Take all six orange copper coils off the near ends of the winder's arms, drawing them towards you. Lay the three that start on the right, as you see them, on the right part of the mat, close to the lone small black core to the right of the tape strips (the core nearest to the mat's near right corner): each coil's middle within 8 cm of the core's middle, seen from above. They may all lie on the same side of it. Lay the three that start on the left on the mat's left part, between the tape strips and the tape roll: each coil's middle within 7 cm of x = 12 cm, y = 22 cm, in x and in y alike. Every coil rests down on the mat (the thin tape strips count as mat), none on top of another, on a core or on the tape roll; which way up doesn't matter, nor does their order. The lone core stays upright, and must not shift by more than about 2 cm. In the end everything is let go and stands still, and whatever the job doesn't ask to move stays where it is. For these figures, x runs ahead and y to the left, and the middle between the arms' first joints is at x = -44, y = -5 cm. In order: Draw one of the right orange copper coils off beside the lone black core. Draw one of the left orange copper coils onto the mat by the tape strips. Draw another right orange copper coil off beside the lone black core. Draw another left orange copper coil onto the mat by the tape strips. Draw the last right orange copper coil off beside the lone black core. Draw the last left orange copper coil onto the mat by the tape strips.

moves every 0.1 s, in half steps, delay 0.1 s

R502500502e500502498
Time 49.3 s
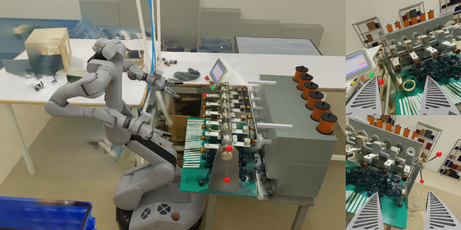C534 R501760578591540489501471404119e341722620 L517756706593532485475528407119e381696775

R507500505504500498500e501506492
R513498509507500495500e500512482
R518498514511498495500e501518472
R522498516513498492500e504524463
R526502515515498492500e505526455
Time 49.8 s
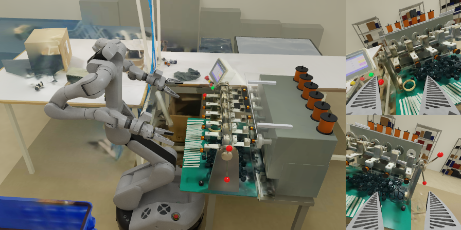C534 R503760581592538492501478403119e342724615 L517756706593532485475528407119e381696775

R530502517517498492500e508532449
R534502516519498492500e514534442
R534506512519498494500e517536436
R535508508520498496500e522536431
R537510504520500498500e526536427
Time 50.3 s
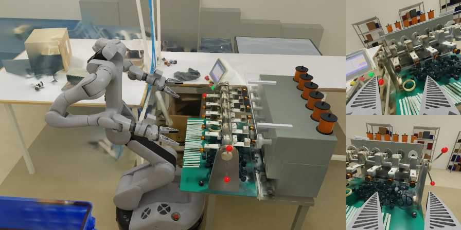C534 R511761584594533499501496400119e344732602 L517756706593532485475528407119e381696775

R536516500520500502500e532534424
R536520496521500504500e536530423
R537520490519502504500e538526425
R536522484517502506500e542522425
R534520480515502508500e544518427
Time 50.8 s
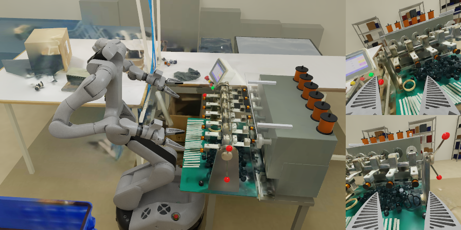C534 R519766583594535505499516401119e352739584 L517756706593532485475528407119e381696775

R532520478513504509500e544512431
R530518478511504509500e543508437
R530512476511504509500e544506441
R528508477509504509500e542502447
R524508477507502509500e539500453
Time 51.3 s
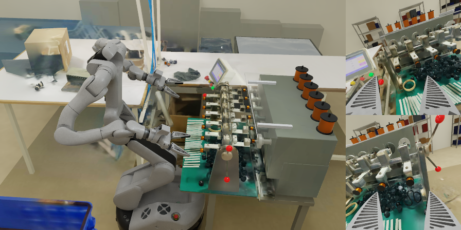C534 R526771578591542506493529405119e362741568 L517756706593532485475528407119e381696775

R520506480505502507500e532498460
R516504484503502506500e527496469
R511502489502502504500e520496478
R507500491e511498487
R505496493e505500493
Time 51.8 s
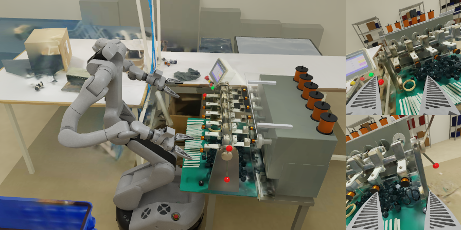C534 R530773575588547506490532406119e369741560 L517756706593532485475528407119e381696775

R503494494
R504496496
R502496498
R502496498
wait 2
R504500498500500500495 L504508481494498503500
R506500499500500500495 L506514463491498505500
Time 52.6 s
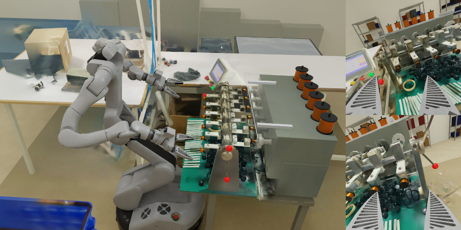C534 R530773574588547506489533406118e370741559 L517757706593533485476527407119e382699774

R512502499500500500485 L516518430481498506484
R514504500500500502487 L524526407473496509484
R518508502500500502475 L542520395473494507481
R523510503500498502481 L552518393470492505488
R524510501500498502475 L569512398468492504481e553654401
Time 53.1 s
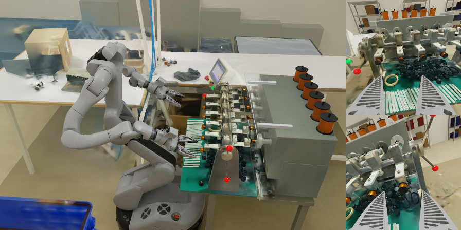C534 R534772572588547505488533406084e374742558 L518768684589541481478504403091e396724769

R524508501500498500483 L573516399467492508487e536638379
R521508504500498500486 L578518407467490510482
R519506504500498502494 L585518412467490510488
R517504504 L587512434473492507488
R515506504 L585504452479494506494e542546409
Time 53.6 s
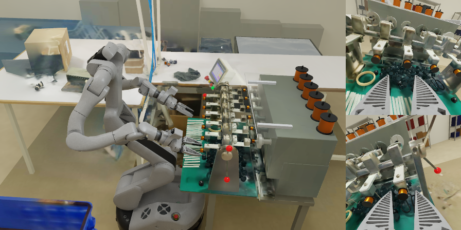C534 R540773572588547506489533406055e380744557 L535776659587543476486475404060e409753744

R511508505 L573500470488498503500e534532426
R507508505 L560498481
R503508506 L543498493
R501510506 L530496497
R499510506 L516498496
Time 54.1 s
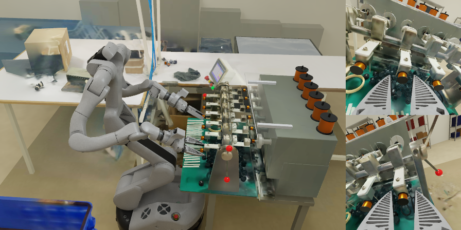C534 R543772571588546506489533406055e383745556 L550776653587543474488468406055e418759730

R497510506 L506500497e496504486
R497510508 Le493504489
R497510508
R497510506
R496506502
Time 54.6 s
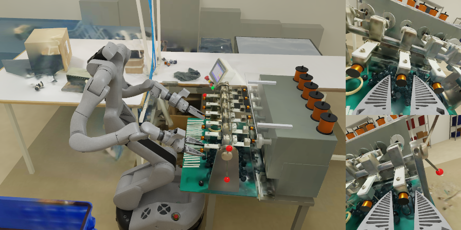C534 R543773572588547506489533406055e383745556 L551776652587543474488468406055e419759729

R498504504
R498502504
hold
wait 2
R500500500500500498486 L500500500500500500486
R500500500500500498486 L500498502500500500486
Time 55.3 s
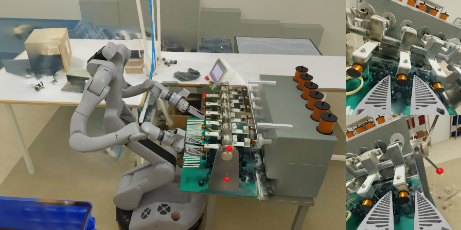C534 R543774572588547507489533406051e383745556 L551776653587543474488468406051e419759729

R502500498500502498470 L500498502500500500471
R502498498500502500477 L500498498500500500477
R502496500500500500489 L500498500500500500490
R502498500500500500489 L500498500500500500490
R500498500500500500489 L500500500500500500490
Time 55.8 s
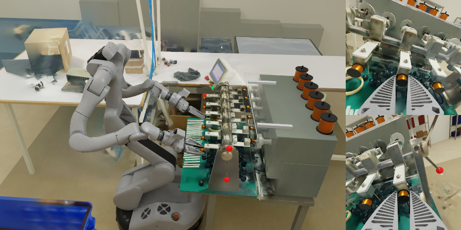C534 R543774572588547506489533406028e382745556 L551776653586543474488468406028e418759729

R490498501 L488500501
R480498502 L478498502
R468498504 L466498504e462498498
R462498500 L460500505e454496499
R474500499 L471504497
R490500497 L490504497
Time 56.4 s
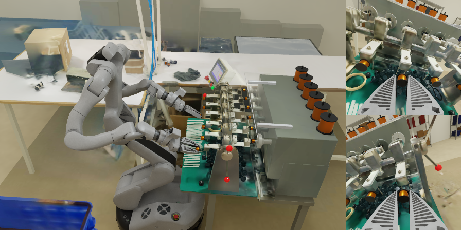C534 R536774574588548507489533406028e377743557 L545776654587543475488468406028e412759729

R501496494 L498500496
R503494494
R503494494
R501496494
R502498496
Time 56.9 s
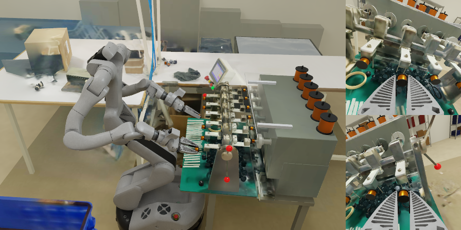C534 R536774574588548507489533406028e376743558 L544776654586543474488468406028e411759729

hold
R498514502498500500490 L499514512502500500490
R496528504494500501490 L499528524506500499490
R499558512490500501490 L508554555512500499490
R506578513484500502490 L515570577516500500490
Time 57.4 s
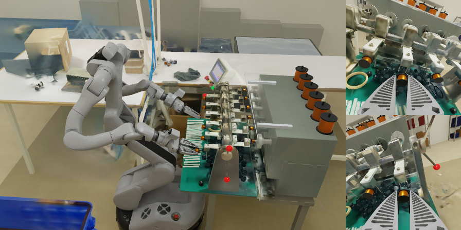C534 R536778574588547504489529405028e376744559 L545779657587543475487470405028e410758732

R519588512482500502490 L525580594520500500490
R533592508480500502490 L533582599520500500490
R537586504480502502490 L537584594520500500490
R536578502480502500490 L540584588520500498490
R530572501484500500490 L539584574518498498490
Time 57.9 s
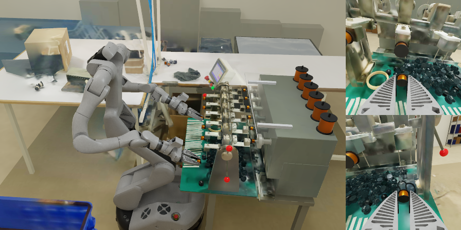C534 R541802577587550496489512401028e381749563 L552798679587545481487486402028e410753744

R522570498486500500490 L535584562516498498490
R514564500490500501490 L527582539514500498490
R510560501494502501490 L521578526512500499490
R508550501 L514568515506500499490
R502546504 L509560509
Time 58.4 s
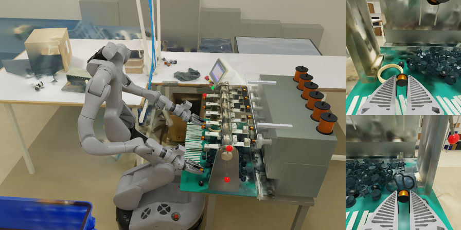C534 R544819577586550490488502401028e387754569 L559819691588545487487498401028e415752746

R502536504 L507548505
R500530504 L504540504
R500522504 L502528502
R500518504 L502520502
R501510506 L502510502
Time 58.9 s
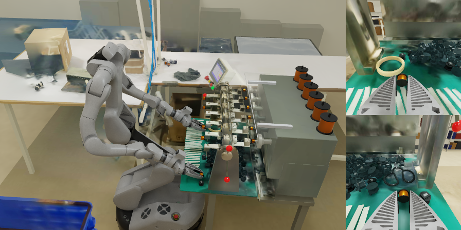C534 R545827576586549490488502401028e389756572 L559829691588545488487499401028e418754744

R499504506 L502504502
R499502506
R499502506
R499502506
R499502506
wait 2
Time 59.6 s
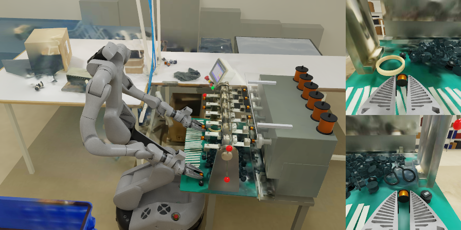C534 R545827577586549490488502401028e389756573 L560830692588545488487499401028e418754743

hold
R500498500500498500514 L500500500500500500514
R500498500500500500511 L500498500500500500512
R494482501500500500507 L494482499500500500508
R488468503 L488466499
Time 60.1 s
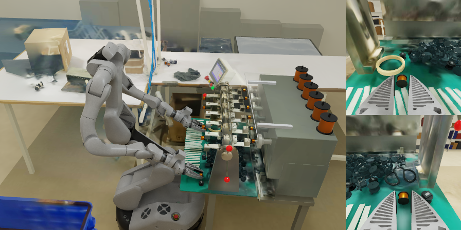C534 R545826578587549491489502401037e389756572 L560829691588545487487499401037e417753744

R471440511504500502500 L470438501496498502500
R456418523510500503500 L453416497492498503500
R448408540516500502507 L440404487486500504507
R444408553518500500507 L431402482480502504507
R447406560520498500508 L431398478478502504509
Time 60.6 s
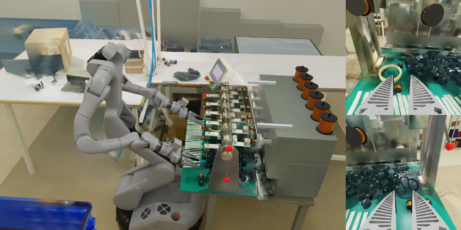C534 R538805584587548494488510401042e380751568 L551808689588545485488490401042e408750748

R451406562522498501505 L433400475480502504506
R469404562522498501507 L450396471480502504507
R485402562520498500505 L468396469480500504505
R525420539516500498505 L513418474484500502506
R559440519514500498500 L550440478486500502500
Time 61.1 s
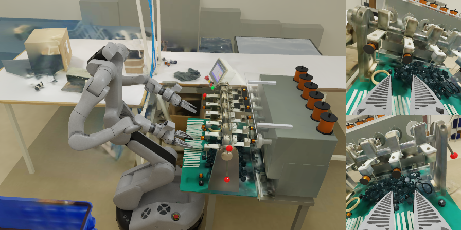C534 R531780599588548504489528405052e375749568 L541782683587544476488472405052e398746750

R568462500508500499500 L563462489492500501500
R564480493 L562480493
R547492493 L546492497
R532498498 L530496495
R512502503 L511500495
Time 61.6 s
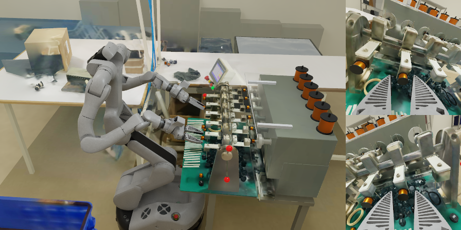C534 R545773599588547506489533406053e389755570 L553776680587543474488468406054e410752746

R502504504 L502502498
R496506504 L498504498
R496506504 L498504498
R497506506 L498502498
R497506506
R498504504
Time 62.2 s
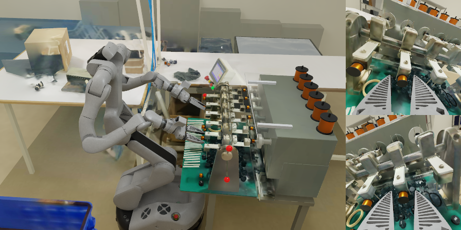C534 R546773599588547506489533406053e391755570 L554776680586543474488468406054e412752745

hold
R500502500500500500487 L500500500500500500486
R500504500500500500487 L500500498502500500486
R500502500500500500470 L500500498502500500470
R500500500500500498477 L500500500500500498478
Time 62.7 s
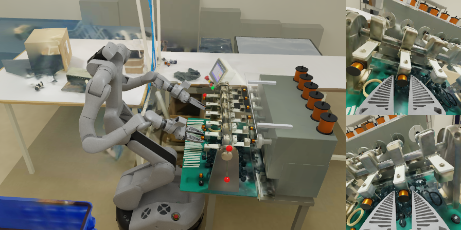C534 R546774599588547506489533406034e391755570 L554776680586543474488468406034e412752745

R500498500500500498489 L500500500500500498490
R500498500500500500490 L500498500500500500490
R500498500500500500490 L502498500500500500490
R490500501 L490500501
R478500502 L478500502
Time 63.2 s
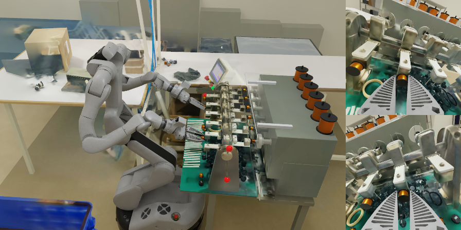C534 R545774599588547506489533406028e390755570 L554776680586543474488468406028e411752745

R466500504 L466500504
R462496498 L460500507
R477496495 L474502505
R493498493 L490502503
R503496490 L500498504
